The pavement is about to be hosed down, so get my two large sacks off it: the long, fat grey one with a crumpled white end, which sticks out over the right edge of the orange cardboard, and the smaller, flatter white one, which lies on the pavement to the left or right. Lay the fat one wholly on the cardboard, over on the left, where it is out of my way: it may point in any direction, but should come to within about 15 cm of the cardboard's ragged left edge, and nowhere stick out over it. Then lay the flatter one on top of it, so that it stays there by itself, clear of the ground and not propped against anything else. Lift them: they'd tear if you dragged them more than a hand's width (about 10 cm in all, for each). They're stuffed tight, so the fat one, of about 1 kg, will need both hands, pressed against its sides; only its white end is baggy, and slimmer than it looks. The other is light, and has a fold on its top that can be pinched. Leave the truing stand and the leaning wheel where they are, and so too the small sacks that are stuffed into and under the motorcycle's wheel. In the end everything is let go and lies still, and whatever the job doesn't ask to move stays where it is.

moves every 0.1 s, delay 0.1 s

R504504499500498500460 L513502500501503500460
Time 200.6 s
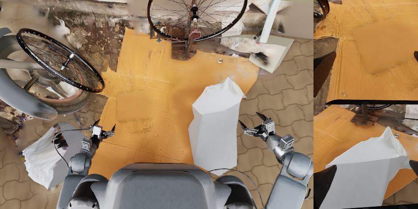C577 R609737290467557575592500540102e592698153 L418778289524560576596498471102e404693150

R508509497499496499460 L526505501501505499460
R511513496498495499460 L535507501501506498460
R511513496498494499460 L536506502502507499460
R511512496499495499460 L531506501501506499460
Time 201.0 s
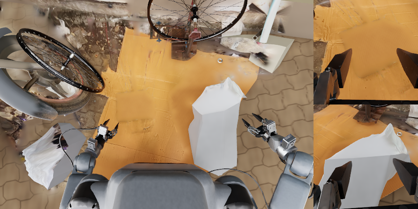C577 R611740289463558572589500546056e596696154 L429780289530558575593498464056e404695151

R511512496499495499460 L532506502501506499460
R511513496499494499467 L534506502502507499465
R512513496499494499480 L536506502502507498478
R513514496498495499494 L536508501501507499492
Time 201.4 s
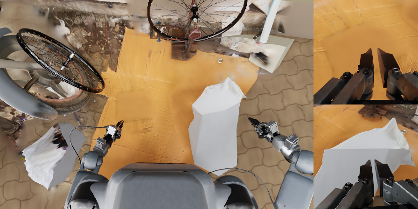C577 R615744287458559569585499553003e601694158 L442782289538556574590497456004e404698153

R513514496498495499500 L537507501501507499500
R512512496499495499500e518488509 L536506501502507498500
R512513496499495499500e519485509 L536507502502507498500
R512516494498494499500 L536508501501507499500
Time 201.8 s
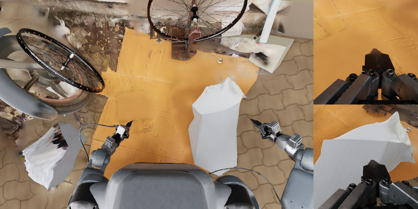C577 R619749286453561564580498560000e607692161 L456785289546554570585497447000e404702157

R511516494497494500500 L536506502501507499500
R511514495498495499500 L537506502502507498500
R511514497499495499500e517486513 L537507501502507498500
R510515496499494499500e519484513 L536508500501507499500
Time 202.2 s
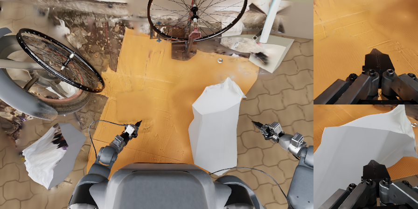C577 R623754284449562559575498567000e613688166 L471787290554552567579497438000e406708162

R511517494497494499500 L536507501501507499500
R510517494497495499500 L537506502501507498500
R509515497499495499500 L536507502501506498500
R508516497499494499500e516487517 L536507502502506499500
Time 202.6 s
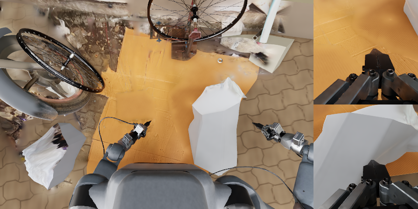C577 R626760282445564553568498573000e619684172 L485790290561550562572497431000e409714167

R507518497498494499500e517484519 L537507501502507499500
R508519495497494498500 L537507501501507498500
R506520495498495499500 L536507502501507498500
R505519498499495499500 L537507501502507499500
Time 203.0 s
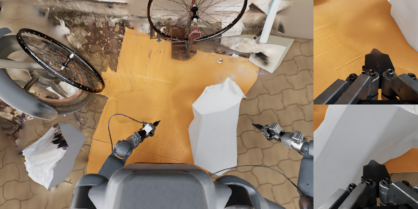C577 R629767281441566547562499579000e625681179 L500793290568547557565497424000e413719173

R504518498499495499500e511492521 L536507501502507499500
R503518498499495499500e512490522 L536507501501507499500
R503520497498495498500 L536507502501507499500
R501520498498495499500 L536507501502507499500
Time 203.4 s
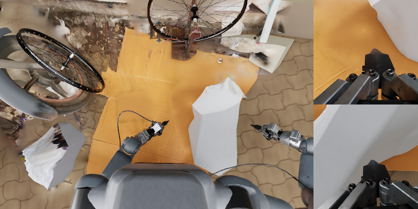C577 R629775280439568541555499584000e628680187 L516795291574545550556498418000e418725181

R500518500499495499500 L535507501502507499500e507511525
R501516501499496499500 L532507501501507499500e504510525
R500515500499497500500e502503516 L527506501501506499500
R500512500499497500500e503500514 L521505501501504499500
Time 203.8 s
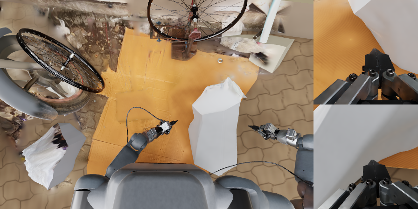C577 R629781280437569536549499587000e628683192 L527797291579543544549499413000e421729188

R502509499 L518504500500503499500
R501507500500498499500 L515503500500503500500e499503515
R500506499 L512503500e496502516
R499506499499499500500 L508503500501502500500
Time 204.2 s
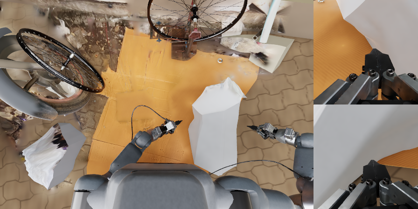C577 R629784280437569534547499588000e629684196 L535799291581541541546499411000e423731193

R500505499e502498507 L507503499
R500504501e503496507 L506502501500502500500
R501504499500499499500 L507501501e497501510
R501503500 L506501502e496501511
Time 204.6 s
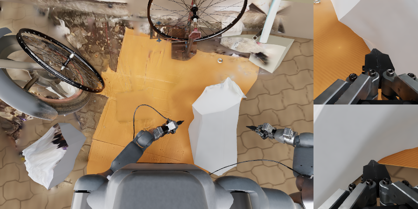C577 R629786280436570533546500589000e629684198 L537799291582541540544499410000e423731197

R501502500500499500500 L505503499501501500500
R500502500 L504502499
R500502500 L501502500
Re502497503 Le498500504
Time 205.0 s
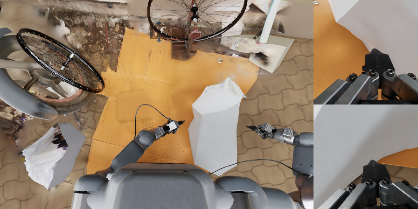C577 R629786280436570532545500589000e629684199 L539800291583541539543500410000e422732199

Re502497503
hold
hold
hold
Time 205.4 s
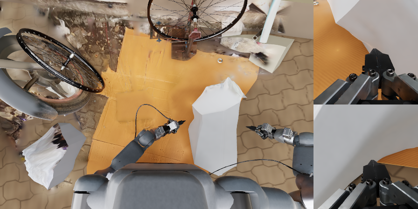C577 R629787280436570532545500589000e629684199 L539800291583541539543500410000e422732200

hold
hold
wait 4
R497506502 L505504504
R494511504 L510509509500500499500
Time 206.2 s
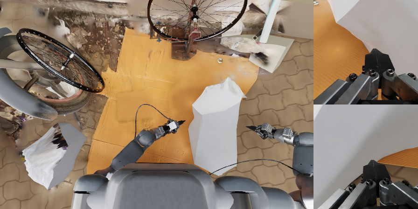C577 R629787280436570532545500589000e629684200 L539800291582541539543500410000e422732201

R489517505 L516513514501499498500
R488520505 L518518515501498498500
R483519505 L522519513500499498500e518505525
R481516505 L523516511500499498500e515504527
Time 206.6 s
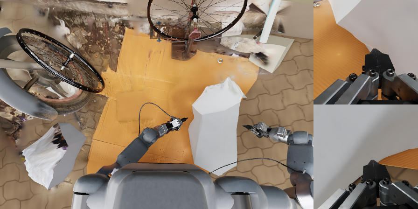C577 R626793282436570532545500589000e627689201 L546805297583537541545500410000e429734206

R485510503 L516510507
R486505502 L515506500
R486503501 L516502500
R485503499 L518499500e505501512
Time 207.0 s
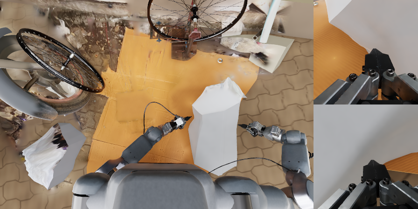C577 R620797284436570533545499589000e626691201 L552809299583536542545500411000e433735213

R490502498 L511499500e498499513
R492501499 L507501498
R492501499 L506501498
R491501499 L508499498
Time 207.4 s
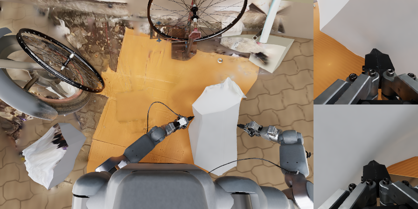C577 R617798284436570533545500589000e626691200 L556808299583536542545500411000e434735216

R491501499 L509498498e499499509
R490501499 L507499499e496499512
R489501499 L506500498
R488501499 L506500499
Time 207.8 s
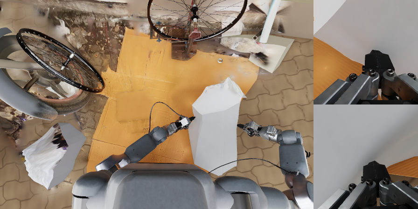C577 R617798284437570533546499589000e626690199 L559808299583536542545500411000e434735219

R487501498 L506500499
R489501498 L506498499
R489500498 L504498498e498499506
R490500498 L504498498e498499505
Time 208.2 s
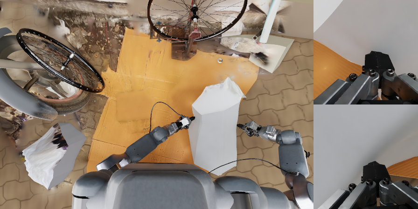C577 R616798284437571533546499589000e626690199 L560808299583537543546500411000e435735219

R490501498 L504498497
R490501498 L503498497
R490501498 L503498497
R490501498 L503498498
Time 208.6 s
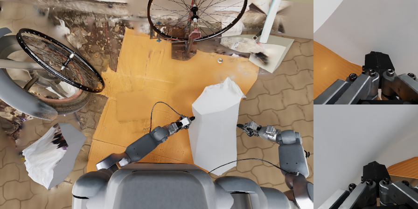C577 R616798284437571533546499589000e626690199 L560808299583537542545500411000e434735220

R490501498 L503498498
R490501498 L503499498
R490501498 L502499498
R490501498 L502499498
R490501498 L502499499
R490501498 L502499499
R490501498 L502499499
R490501498
R490501498
R490501498
R490501498
R490501498
R490501498
R490501498
R490501498
R490501498 L504498499
R489501498 L506498498
R489501499 L508497498
R489500499 L509497497
R488500499 L511496496e500499510
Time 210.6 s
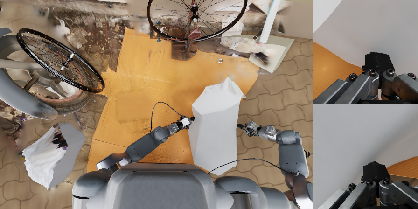C577 R616798284437571533546499589000e626690199 L560808299582537543546500411000e434735221

R488500499 L512496495e499499511
R488500499 L511496493
R488500499 L509496493
R488500499 L509495493
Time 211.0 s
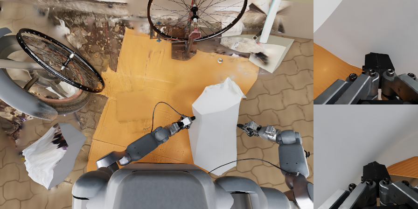C577 R616798284438571533546499589000e626689199 L561808300582537544547500412000e434735223

R488500499 L509495493
R488500499 L508495493
R488500499 L508495493
R488500499 L508495493
R488500499 L508495493
R488500499 L508495493
R488500499 L508495493
R488500499 L508495493
R488500499 L508495493
R488500499 L508495493
R486497501 L514487490
R485493504 L520479488
R485485505501498502500 L520470489501502498500
R484476508502498503500 L519462493501502496500
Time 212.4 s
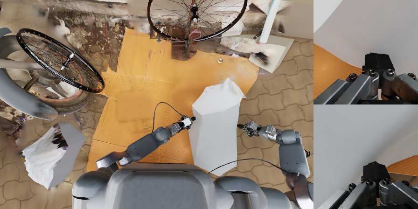C577 R616797284439572532546501589000e627688198 L562808299580540544547501412000e433734223

R482466512502498504500 L518451498502502495500e490498507
R481460512502498504500 L518445500502502495500e488497509
R481453510503497503500 L518436500502503495500
R481448509503497503500 L517430500502503495500
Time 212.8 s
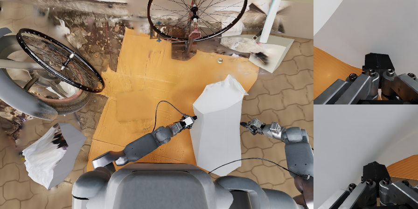C577 R617786286439573532547501588000e630679197 L562798299580541544548501412000e428734224

R479446509502497504500e508467491 L516427501502503494500
R478446509502497504500e505473490 L515426502502502494500
R471448511502497504500 L509428504502502494500
R465449513502497504500 L503429506502502494500
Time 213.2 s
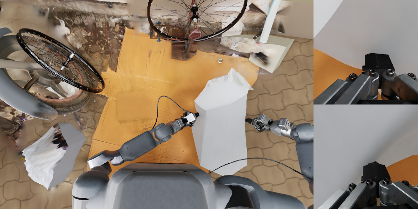C577 R616768289439573532547500588000e634666194 L561780302579542544548501412000e423732225

R456460514502496504500 L494441508502502493500
R450471514502495504500 L489452507502501493500
R452480511501495503500 L491463504501502494500
R451484511501495503500 L491467504501502494500
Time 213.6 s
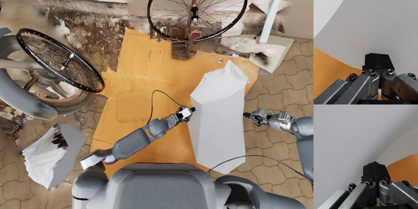C577 R606756296439572533547500588000e634663192 L551767308578541546550502413000e415729226

R447487512502495504500 L487471505501502494500
R448488511502495505500 L489472504501502494500
R448488509501495504500 L489472504502501494500
R445488509501495504500 L486473504502501494500
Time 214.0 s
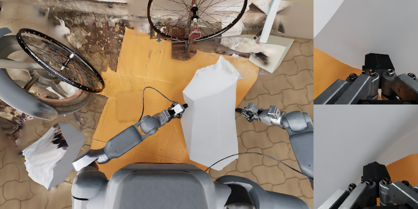C577 R596755301440573533547499588000e635660196 L541766313577542547551502414000e408727225

R447487508501494505500 L489473503501502493500
R446488504501494505500 L488474501501502494500
R443489503501495504500e504472530 L485475499501502494500
R446489500500495505500 L488475498502502494500
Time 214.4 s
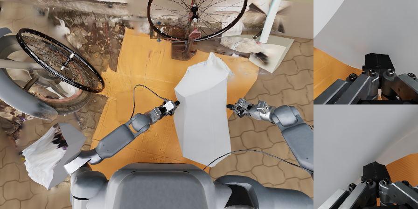C577 R584754307439573532546499589000e637653206 L529765317576542549553502416000e401723223

R446489497500494505500 L488476496502502494500
R443492494500494505500 L485478493501502494500
R445493491500495505500 L487480492501502494500e486492486
R445491491500495505500 L487478492502502494500e487492485
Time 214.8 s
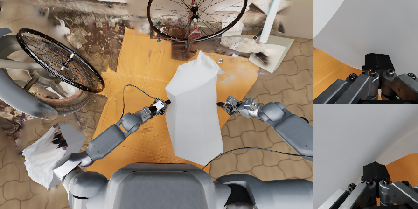C577 R572754309439573531544499590000e636638222 L516766318575542551555502417000e393718220

R441491491500495505500 L483477493502501494500
R444491491501495505500 L487478493502501494500
R445491490500495505500 L488479492502502494500
R442491490500495505500 L484479492502502495500
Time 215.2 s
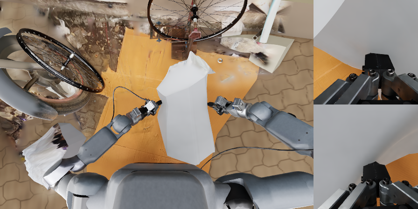C577 R559755309439573531544498590000e634635231 L503766318574541553557501418000e386713214

R444489491500495505500 L487479493502502495500
R444489490500495505500 L487479493502502495500
R442489490500495505500 L484481492502501494500
R444489488500494505500e491502523 L487481493503502495500e490488488
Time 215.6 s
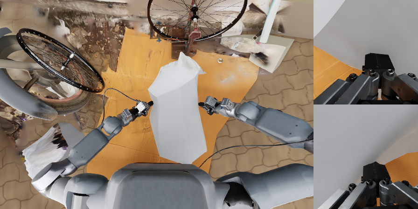C577 R546756310439573531543498590000e631633241 L490766317573541554559501419000e379706211

R444489488500494506500e491504523 L488483493502502495500
R440489487500494506500 L483483494502502495500
R442489486500494506500 L485484494502501495500
R442489486499494505500 L485485495502501496500
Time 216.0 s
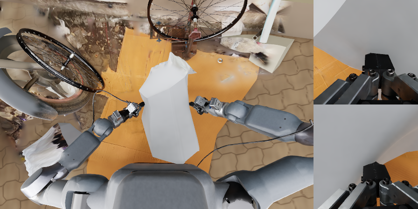C577 R532757310439573530542497591000e626634252 L476767316572541556561501421000e374698206

R439489486499494505500 L482485495502501496500
R441488485499494506500 L484484496503502496500
R442488484499494506500 L485485496503502496500
R439487485500494506500 L482486496502501496500
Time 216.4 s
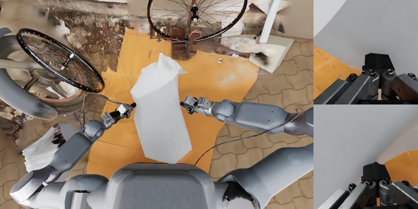C577 R520759311439573529541498591000e620636262 L464768315571540558563501422000e370691204

R441487484500494506500e483510523 L484486497502501496500
R441487484499494506500e483512522 L484486497503502496500e495489494
R439487484499494506500 L482486497503502497500e495489493
R441487484499494506500 L483487497502501497500
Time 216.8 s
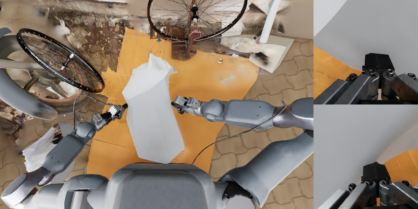C577 R508759311438573529540497591000e615638269 L452768314570540559564500423000e367686203

R441488484499494506500 L483488498502501497500
R439489484499494506500 L481490498503502497500
R441490484499494505500 L482490499503503497500
R445498484499494505500 L486498499503503497500
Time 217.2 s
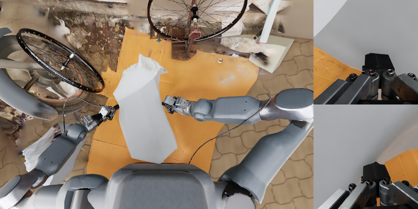C577 R495760312438573529539497592000e606642278 L439770313569540560566500425000e365682202

R447505484499494506500 L488506500503503497500
R452506485499494506500 L492507500503502497500
R461512484499495506500 L500512501503503497500
R466519482498495506500 L507518503503503497500
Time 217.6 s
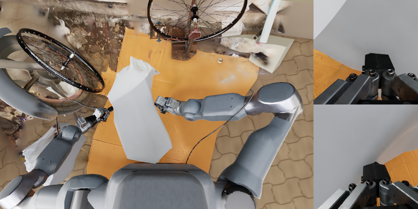C577 R485766313438573528538496593000e598648285 L429778312569540560566499425000e367685201

R471519481498495505500 L511517504503502497500
R474521478497495505500 L513518503503503497500
R475526476497495505500e473518512 L515521502503503497500e522533502
R477524474497494504500e471513513 L516518502503503497500e521530502
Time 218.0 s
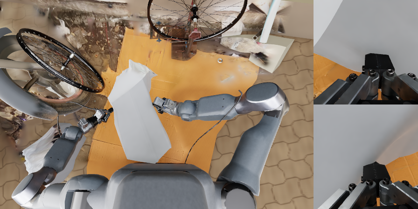C577 R483777315437571530539496592000e592656288 L427790313569540561566500425000e372696203

R478523472496493503500 L516517501502503497500
R479524470496494503500 L517516501502504497500
R479519469496494504500 L517510501502504497500
R480515468495494504500e477509508 L515507500503504498500
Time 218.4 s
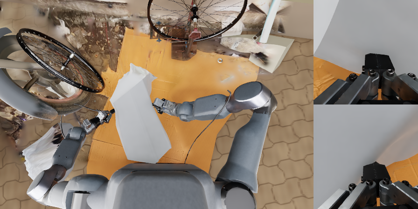C577 R482786317436571531539495592000e585661291 L427800313569539561566500425000e379705204

R481516468495494503500e474506509 L513507501502503498500e515517503
R482515469496493502500 L512507502501502498500e516517502
R483514469496494502500 L512505502501502498500
R486513469495494502500 L511503502502502498500
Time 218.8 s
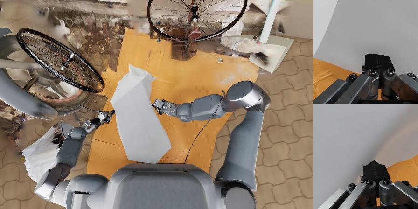C577 R481791317435569531538495592000e580662292 L427805312570539560565500424000e383710205

R489512469495495501500e485505504 L510502502
R490511470495495501500e484503505 L509502502
R491510470496494501500 L508502500
R492509471496494501500 L506503500
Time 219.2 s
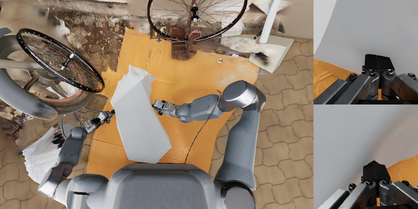C577 R481793316434569530538496592000e577663293 L427806313571537560565501424000e385712207

R494510472495495501500 L505503499e509508499
R493510473495496501500 L504503499e509508498
R494509474496496500500e491504502 L504502499
R494508474496496500500e491503502 L503502498
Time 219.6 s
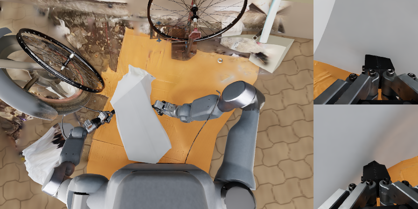C577 R481794315433569529537496593000e577664293 L427807313571536560564501423000e388714207

R494508474496496500500 L503501498
R494507474496496500500 L503501498
R494507474496496500500 L503501498
R493506475496496500500 L503501498
